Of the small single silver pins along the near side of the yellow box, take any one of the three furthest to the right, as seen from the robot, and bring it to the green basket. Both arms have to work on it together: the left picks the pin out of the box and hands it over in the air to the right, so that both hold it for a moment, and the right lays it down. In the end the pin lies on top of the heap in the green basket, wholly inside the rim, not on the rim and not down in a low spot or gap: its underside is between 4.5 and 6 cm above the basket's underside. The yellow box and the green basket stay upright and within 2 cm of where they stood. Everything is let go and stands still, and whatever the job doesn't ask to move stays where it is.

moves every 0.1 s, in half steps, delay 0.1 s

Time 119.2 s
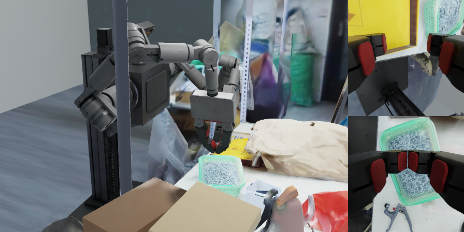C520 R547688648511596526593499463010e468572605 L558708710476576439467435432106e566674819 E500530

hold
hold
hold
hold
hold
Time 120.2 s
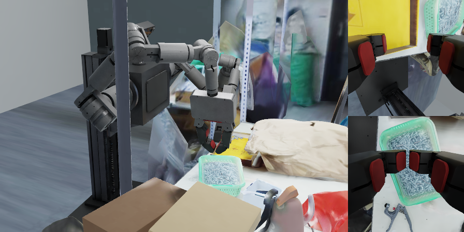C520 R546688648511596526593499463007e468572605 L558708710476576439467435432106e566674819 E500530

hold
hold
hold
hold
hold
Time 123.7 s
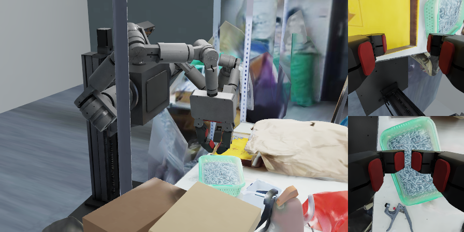C520 R546688648511596526593500463003e468572605 L558708710476576439467435432106e566674819 E500530

hold
hold
hold
hold
hold
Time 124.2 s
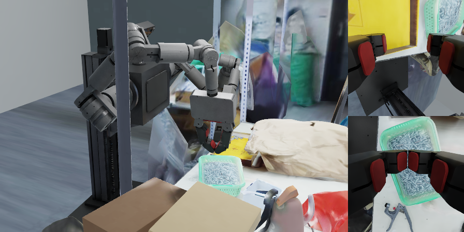C520 R546688648511596526593500463007e468572605 L558708710476576439467435432106e566674819 E500530

hold
hold
hold
hold
hold
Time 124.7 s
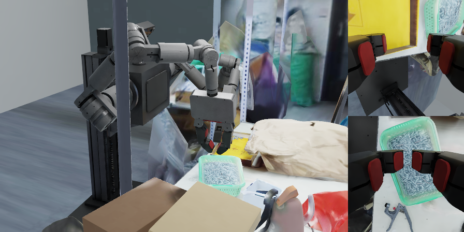C520 R546688648511596526593500463003e468572605 L558708710476576439467435432106e566674819 E500530

hold
hold
hold
hold
hold
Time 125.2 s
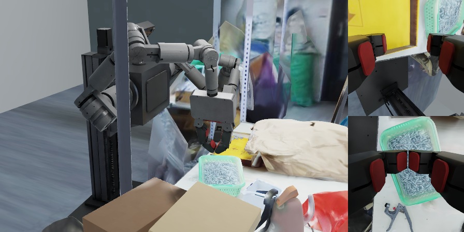C520 R546688648511596526593500463003e468572605 L558708710476576439467435432106e566674819 E500530

hold
hold
hold
R500500500500500500496 L500496500
R500500500500500500493 L502494499
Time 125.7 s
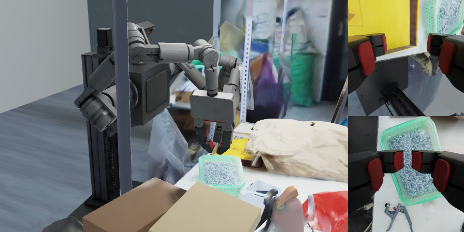C520 R546688648511596526593500463003e468572605 L558708710476576440467435432106e566674819 E500530

L502492499
L501492497
L501496497
L502494499
L500494500
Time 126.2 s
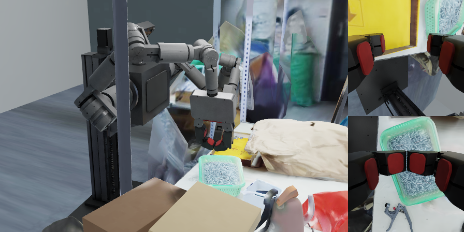C520 R546688648511596526593500463001e468572605 L558708711475576440468435431106e566673819 E500530

L499494498
L500494500
L500494500
L500494500e506488504
L499494498e507486506
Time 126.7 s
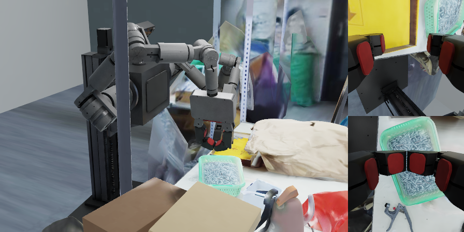C520 R546688648511596526593500463001e468572605 L558707711475576440468435431106e567672819 E500530

L499494498
L498496501
L498496501
L497500499
hold
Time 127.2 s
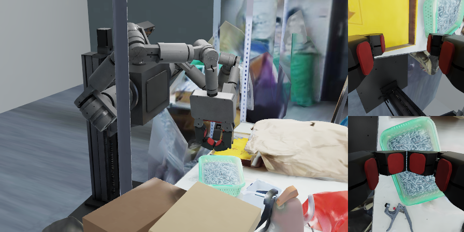C520 R546688648511596526593500463001e468572605 L557706711475576440467435431106e567671820 E500530

Re503506492
Re503506492
hold
hold
hold
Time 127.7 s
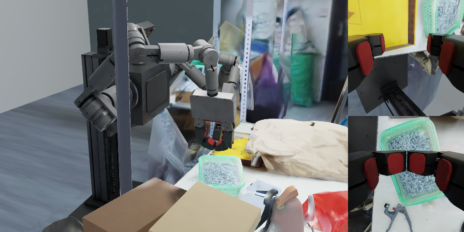C520 R547688648511596526593499463001e468572604 L557706711475576440467435431106e567671820 E500530

hold
L501500502
L500498506
L498498507
L498500505
L499504503
L498504501
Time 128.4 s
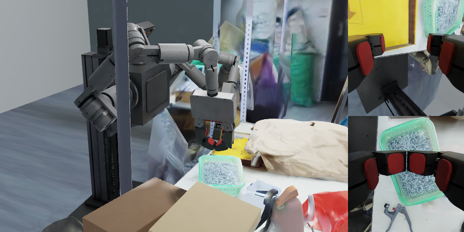C520 R547688648511596526593499463001e468572604 L557706712475576440467435431106e567671821 E500530

L500504500
L500506500
L501506502
L501506502e503494507
L500506500e503492507
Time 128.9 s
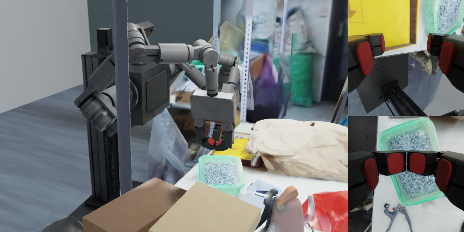C520 R547688648511596526593499463001e468572604 L557707712475576440467435431106e567672821 E500530

L500506500
L502502499
L504502499
hold
L504500499
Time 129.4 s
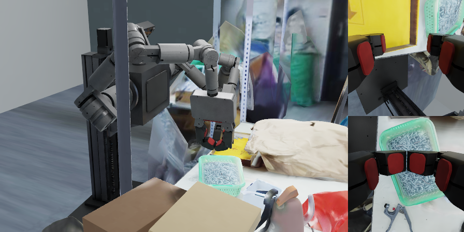C520 R547688648511596526593499463001e468572604 L557707711475576440468435431106e567672822 E500530

L504500499
L506502498
L506502498
hold
L502500499e506488504
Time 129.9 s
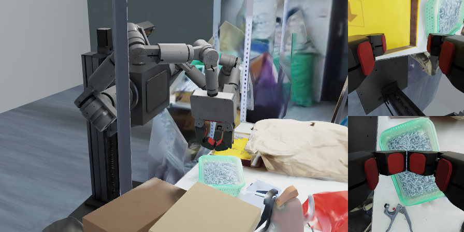C520 R547688648511596526593499463001e468572604 L558707711475576440468435431106e567671822 E500530

L504500499e506488504
L506502500
L506500498
hold
L502500499
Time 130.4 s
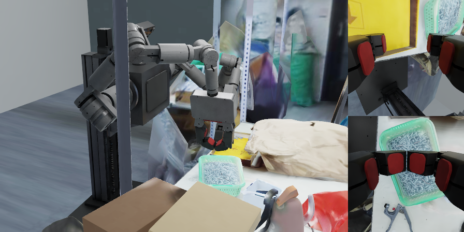C520 R547688648511596526593499463001e468572604 L559707710475576440468435431106e567670822 E500530

L504500499
L503500497
hold
hold
hold
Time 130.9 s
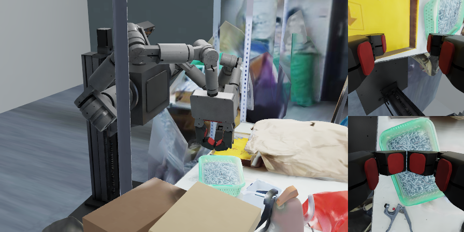C520 R547688648511596526593499463001e468572604 L560707710475576440467435432106e568670822 E500530

hold
L501496502
L501490502
L499488503
L497488503
L491492506
L488494507
L490500506
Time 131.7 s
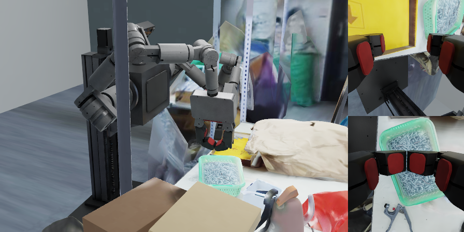C520 R547688648511596526593499463001e468572604 L558705711475576440467435431106e568669822 E500530

L493504503
L496506501
L498508501e502496510
L498508501e502494510
L498508501
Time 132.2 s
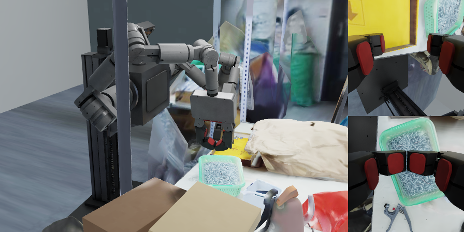C520 R547688648511596526593499463001e468572604 L558707712476576440467435431106e568669824 E500530

L500506500
L500504500
L501502497
L503502497
L506502493
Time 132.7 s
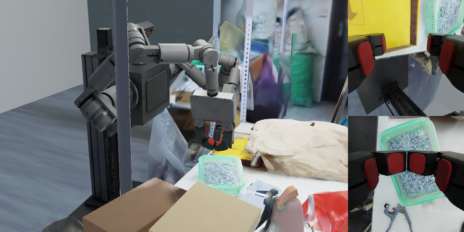C520 R547688648511596526593499463001e468572604 L558707712475576440468435431106e568669824 E500530

L510500487
L513500484e509486490
L515500483e511484489
L515500483
L515500483
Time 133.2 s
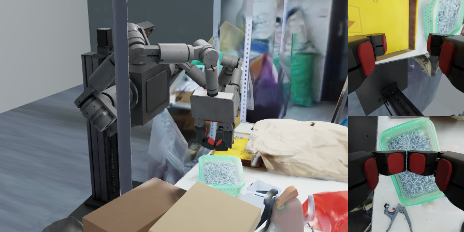C520 R547688648511596526593499463001e468572604 L561708708475576440468435431106e569668822 E500530

L514498486
L510498487
L507500491
L506500493
L503496497
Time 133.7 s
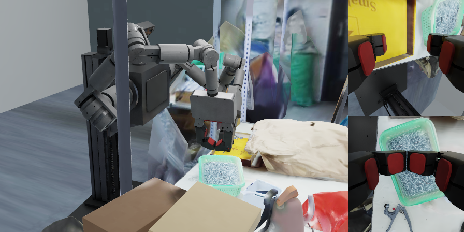C520 R547688648511596526593499463001e468572604 L564708705475576440468435431106e570666820 E500530

L502492499
L500486500
L498484501
L498480501
L500476500e511474500
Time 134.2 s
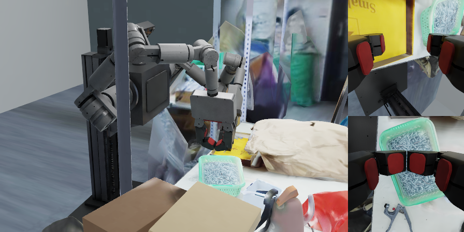C520 R547688648511596526593499463001e468572604 L564705705475576440467435431106e570665820 E500530

L492480501497512493500e507482506
L481484505490524485500
L477488507486528482500
L478490509486530482500
L480492510488530481500
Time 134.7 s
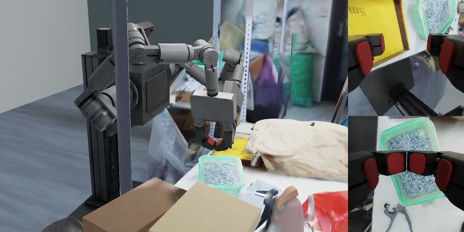C520 R547688648511596526593499463001e468572604 L560701706473574439446436446106e571663821 E500530

L481494512488528481500
L479494513486528482500
L480496514486530482500
L482498516489530483500
L484500515489530483500
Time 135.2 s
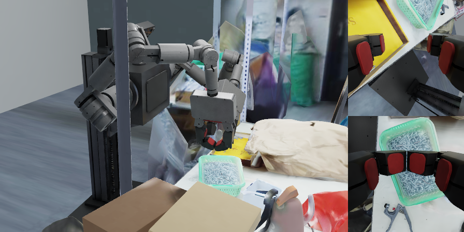C520 R547688648511596526593499463001e468572604 L555699709469572438424442471106e569666824 E500530

L485500517486530482500
L486502519486528482500
L488506520486528482500
L488506520486530482500
L490506519488530481500e496502512
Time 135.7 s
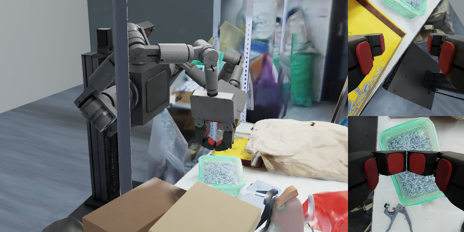C520 R547688648511596526593499463001e468572604 L552700714465570438410456501106e568668826 E500530

L492508518489528483500e496500512
L495510519487528484500
L495512519487530484500
L496508512494518490500
L497506510494514490500
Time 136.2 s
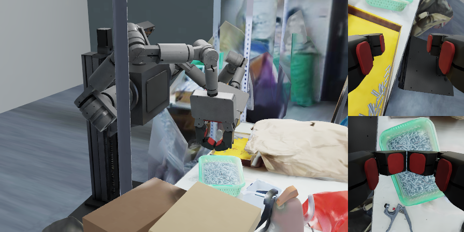C520 R547688648511596526593499463001e468572604 L552703719461570441408470526106e566670828 E500530

L499508513491518488500
L501508513491518488500
L502508510494516490500
L501508508494516490500
L501508508494516491500
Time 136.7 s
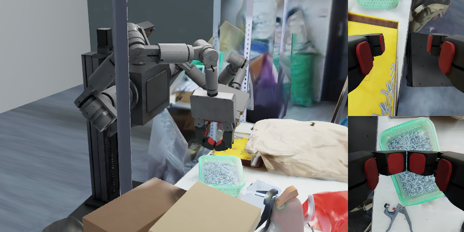C520 R547688648511596526593499463001e468572604 L552705721459570442411483542106e566670828 E500530

L501506508495514493500
L501506508495512493500
L500506506493510494500
L502506506495510493500
L501504504496510495500
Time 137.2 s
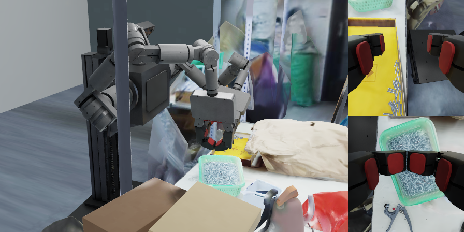C520 R547688648511596526593499463001e468572604 L552707723457570443415491553106e566671828 E500530

L501504504496508495500
L501504504496506495500
L501504504499504496500
L501502502499506496500
L501502502499506496500
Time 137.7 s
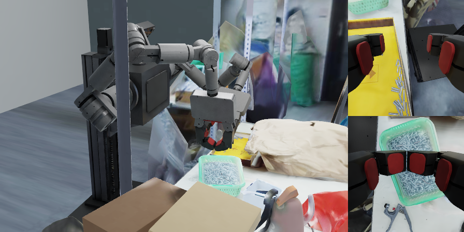C520 R547688648511596526593499463001e468572604 L553708724456570444419496558106e565671828 E500530

L501504504497506499500
L503502503497504497500
L501502502499504496500
L501502502499506496500
L503502501497506497500
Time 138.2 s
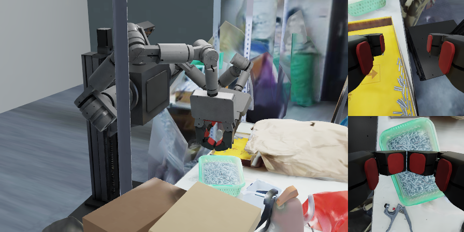C520 R547688648511596526593499463001e468572604 L553709725456571445422499562106e566671827 E500530

L501504502497506497500
L501504504499506496500
L501502504499504496500
hold
hold
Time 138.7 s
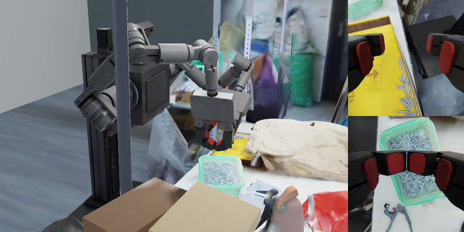C520 R547688648511596526593499463001e468572604 L553710725455571445425503566106e565672827 E500530

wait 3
L501506502493502505500
L501510502487502510500
L501512502485500512500
L501510502486500514500
L500512504486500514500
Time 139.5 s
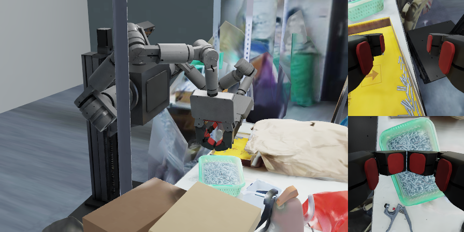C520 R547688648511596526593499463001e468572604 L554712726450562439425504566106e562676829 E500530

L500512504485500512500
L499510503492500507500
L500510500
L499508498
L499508498
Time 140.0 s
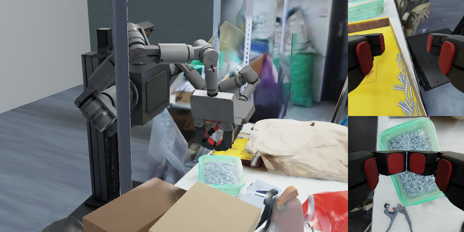C520 R547688648511596526593499463001e468572604 L554714726447555436425504566106e559679831 E500530

L500508500
L500506500
L500506500
L501506502
L502506499
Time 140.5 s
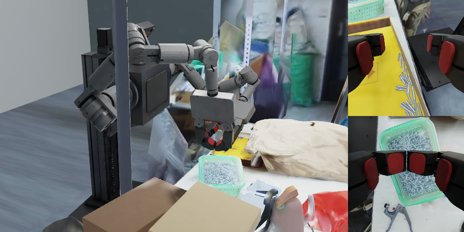C520 R547688648511596526593499463001e468572604 L554715726447554435425506566106e559680830 E500530

L502504495
L502504488501496502500
L502504482501494502500
L504504477503492501500
L505504474503492501500
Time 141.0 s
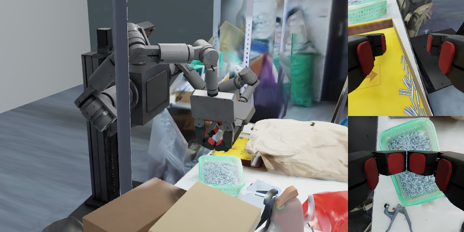C520 R547688648511596526593499463001e468572604 L555715722449554433423506564106e558681830 E500530

L503504481503494501500
L503504481503494501500
L503502475501494502500
L503504475501494502500
L506504476503494501500
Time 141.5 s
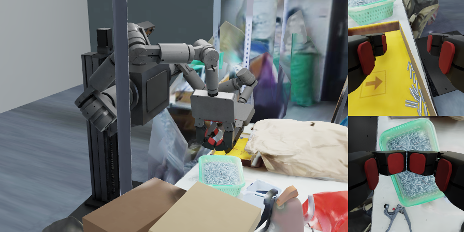C520 R547688649511596526593499463001e468572604 L555715716452553431420506560106e557683828 E500530

L505502474503494501500
L506502476503492501500
L502504484503494501500
L501504487
L502504484501496502500
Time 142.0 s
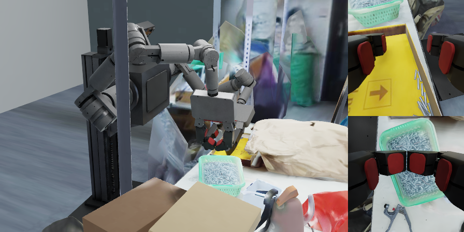C520 R547688648511596526593499463001e468572604 L556715710454554429418506557106e556684826 E500530

L504504483501494502500
L503504486
L502504488
L503504490503496501500
L503504490
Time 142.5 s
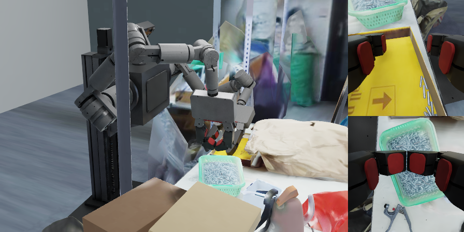C520 R547688648511596526593499463001e468572604 L556715706456554428417506555106e556685824 E500530

L503504490503496501500
L503504490
L502504493501496502500
L502502493
L502504495
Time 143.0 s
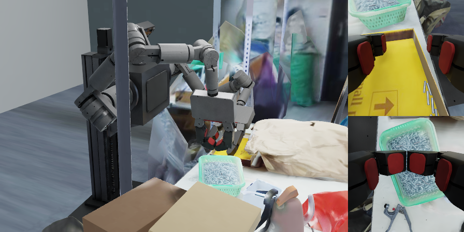C520 R547688648511596526593499463001e468572604 L557715704457553427416506554106e556685823 E500530

L501504497
L501504497
L501504497503496501500
L501502497
L501502497
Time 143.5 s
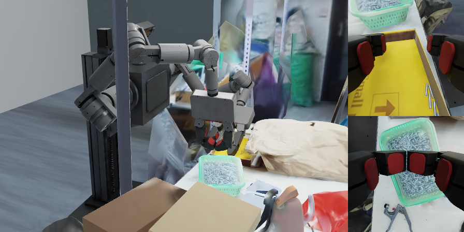C520 R547688648511596526593499463001e468572604 L557715703458554427415505552106e556686823 E500530

L500504496
L500502496
L501502497
L501502497
L500502496
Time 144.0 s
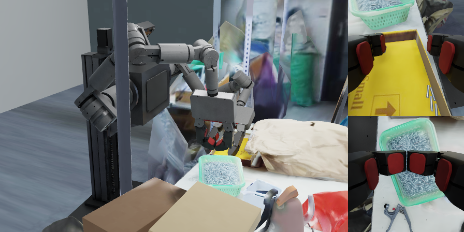C520 R547688648511596526593499463001e468572604 L557715702458554427415505552106e556686822 E500530

L500502496500498500500
L501502497
L501502497
hold
hold
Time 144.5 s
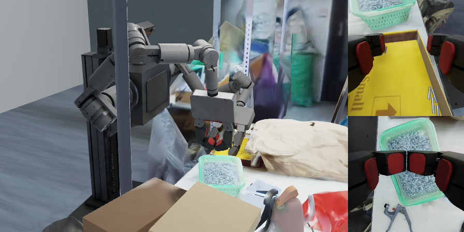C520 R547688648511596526593499463001e468572604 L557716701459554427414505552106e556686822 E500530

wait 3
L500496500
L502492499
L501486502
L496484506
L490488513500504500500
L484492519500506500500
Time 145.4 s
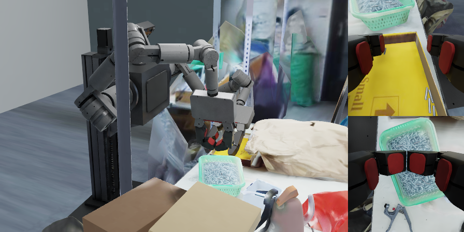C520 R547688648511596526593499463001e468572604 L556713702458554427415504552106e556685822 E500530

L488496513
L494504507
L494508507500502500500
L496510506
L499508503
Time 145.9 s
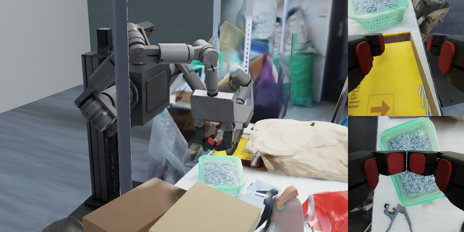C520 R547688648511596526593499463001e468572604 L554714704456555428416505554106e556685823 E500530

L500510500
L500510500
L500508500
L500506500
L501504497
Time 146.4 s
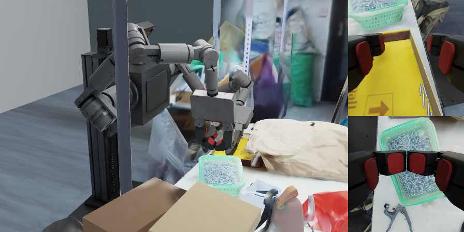C520 R547688648511596526593499463001e468572604 L554715704456554428416506555106e555686823 E500530

L503504497501496502500
L503504492501490502500
L502504488503488501500
L504504488503486501500
L507502486501484502500
